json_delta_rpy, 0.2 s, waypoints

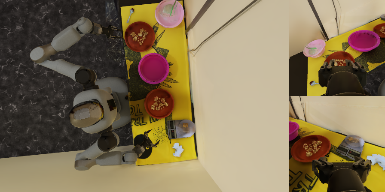R 299 -342 130, 78 22 -59, 29 -96 3, 102. L 294 460 243, 73 -29 -62, -53 -81 -26, 40. Camera 324 30 1994, -1 -3 -100, 95 -32 0

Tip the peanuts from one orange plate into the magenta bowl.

{"left": {"position": {"x": -22.9, "y": 0.4, "z": -88.3}, "rotation": {"roll": 24.4, "pitch": 1.4, "yaw": -15.9}, "grip": 0.35}}
